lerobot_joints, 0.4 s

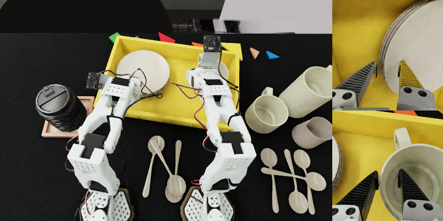R joints -3 16 6 23 -87, 325 -115 81, 71 3 -70, 4 -100 -1, 16. L joints 5 14 3 51 3, 279 61 58, 38 -7 -92, 91 -18 38, 22. Camera -14 -1 559, 42 -3 -91, -1 -100 3
{"right_j1.pos": -2.7, "right_j2.pos": 15.7, "right_j3.pos": 6.4, "right_j4.pos": 22.9, "right_j5.pos": -87.2, "right_grip.pos": 15, "left_j1.pos": 5.4, "left_j2.pos": 14.2, "left_j3.pos": 3.1, "left_j4.pos": 50.8, "left_j5.pos": 2.9, "left_grip.pos": 20}

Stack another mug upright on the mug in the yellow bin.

{"right_j1.pos": -2.5, "right_j2.pos": 12.2, "right_j3.pos": 1.5, "right_j4.pos": 32.5, "right_j5.pos": -87.7, "right_grip.pos": 22, "left_j1.pos": 5.4, "left_j2.pos": 14.2, "left_j3.pos": 3.1, "left_j4.pos": 50.8, "left_j5.pos": 2.9, "left_grip.pos": 20}
